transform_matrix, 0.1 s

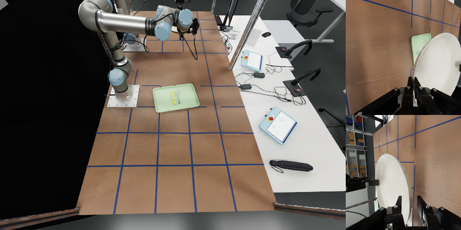R 482 -97 414, -2 75 -66, 1 -66 -75, 32. L 478 95 402, 1 -60 -80, 1 -80 60, 4. Camera 408 -1135 988, 1 50 -87, 100 -1 1
right matrix: 1.000 0.007 -0.022 0.482 0.021 -0.657 0.753 -0.097 -0.009 -0.754 -0.657 0.414; gripper: 0.032
left matrix: 1.000 0.009 0.007 0.478 0.011 -0.799 -0.601 0.095 0.000 0.601 -0.799 0.402; gripper: 0.004

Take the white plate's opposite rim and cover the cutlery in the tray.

right matrix: 1.000 0.006 -0.023 0.482 0.021 -0.656 0.754 -0.092 -0.011 -0.755 -0.656 0.408
left matrix: 1.000 0.009 0.007 0.478 0.011 -0.799 -0.601 0.095 0.000 0.602 -0.799 0.401; gripper: 0.000
